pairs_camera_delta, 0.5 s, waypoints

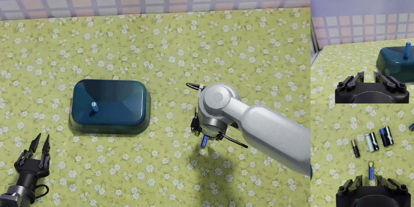R 138 94 1204, -2 29 96, 95 29 -6, 30. L -313 95 1181, 14 -77 62, 99 14 -5, 25. Camera 1223, 0 -31 -95

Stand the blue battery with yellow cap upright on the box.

R: position x=+12 y=-1 z=+5 rotation rx=-3.0 ry=+1.5 rz=+1.6 grip=-1 | L: position x=+0 y=+0 z=+0 rotation rx=+0.1 ry=-0.1 rz=+0.0 grip=+1
